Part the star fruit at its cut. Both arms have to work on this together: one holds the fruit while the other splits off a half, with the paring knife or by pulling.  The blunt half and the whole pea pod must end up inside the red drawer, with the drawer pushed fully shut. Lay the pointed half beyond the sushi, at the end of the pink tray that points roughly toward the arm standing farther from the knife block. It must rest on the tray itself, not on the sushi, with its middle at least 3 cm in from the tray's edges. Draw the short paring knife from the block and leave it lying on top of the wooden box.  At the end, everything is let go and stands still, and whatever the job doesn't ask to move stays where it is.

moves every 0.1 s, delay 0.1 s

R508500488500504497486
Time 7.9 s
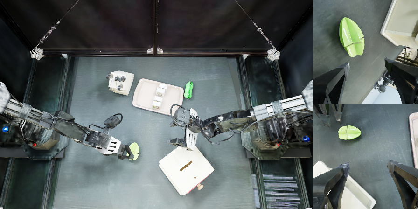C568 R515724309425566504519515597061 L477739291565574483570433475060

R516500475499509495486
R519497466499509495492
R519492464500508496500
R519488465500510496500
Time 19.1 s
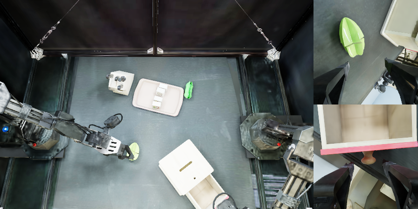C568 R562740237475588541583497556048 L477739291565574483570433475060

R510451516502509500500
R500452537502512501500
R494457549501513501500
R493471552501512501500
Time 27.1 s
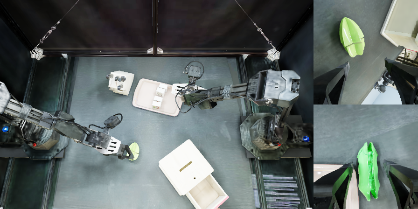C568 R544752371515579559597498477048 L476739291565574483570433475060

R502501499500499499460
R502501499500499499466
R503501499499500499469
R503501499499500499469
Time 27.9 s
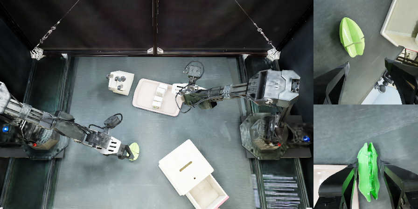C568 R544752371516579559597498478032 L476739291565574483570433475060

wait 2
R500482496499501502490
R500464494498502503490
R500455476497501507490
R498455460496499510490
R498465453495496509490
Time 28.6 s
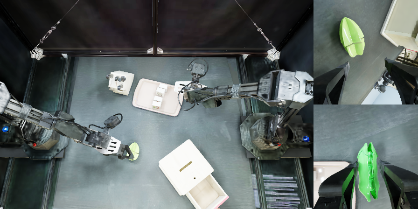C568 R545742367514581557597500476032 L476739291565574483570433475060

R499474455495495507490
R501480459495495506490
R500486472497496504490
R499488472497494503490
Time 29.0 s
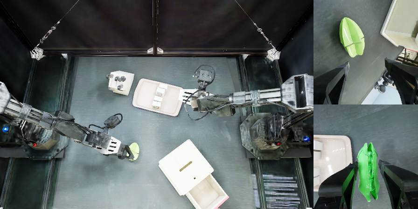C568 R546733351504585552598507481032 L476739291565574483570433475060

R500487467496493504490
R500485460495492505490
R499489471496494503490
R499490471496494503490
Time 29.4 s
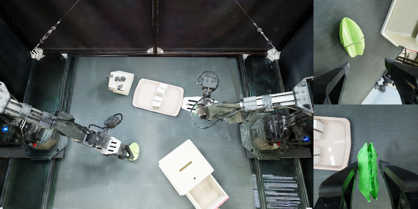C568 R546729339498588548599510487032 L476739291565574483570433475060

R500489467495493503490
R500487459495491504490
R500490470496493503490
R500491470496493502490
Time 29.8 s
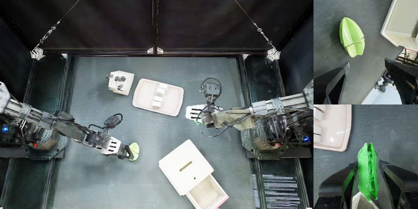C568 R547726328491590543599512495032 L476739291565574483570433475060

R501491467495492502490
R501489459494490502490
R499491469495493502490
R499492469495493501490
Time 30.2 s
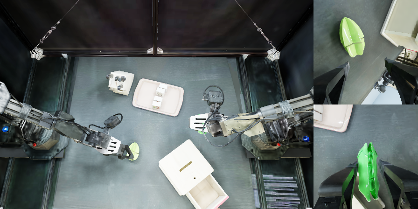C568 R548724317487592536599513502032 L476739291565574483570433475060

R498490465494492501490
R498487457493489502490
R496488468495492503490
R496489468495493502490
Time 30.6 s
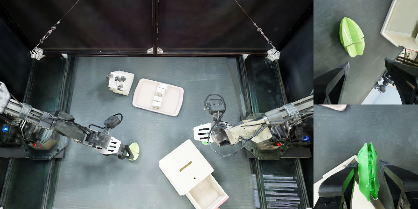C568 R549722308485594530599513509032 L476739291565574483570433475060

R496488463494492501490
R496487455493490500490
R496490467495493500490
R496491467495493500490
